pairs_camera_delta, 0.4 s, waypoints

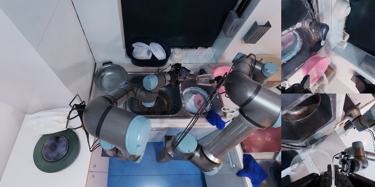R 474 -82 972, -99 3 11, -9 46 -88, 7. L 274 -125 941, 75 -23 62, 0 -94 -35, 88. Camera 1004, 1 -48 -87

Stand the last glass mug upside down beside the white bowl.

R: position x=-83 y=-44 z=+1 rotation rx=+9.8 ry=-16.9 rz=-1.3 grip=-7 | L: position x=+0 y=+1 z=+0 rotation rx=-0.1 ry=+0.2 rz=-0.1
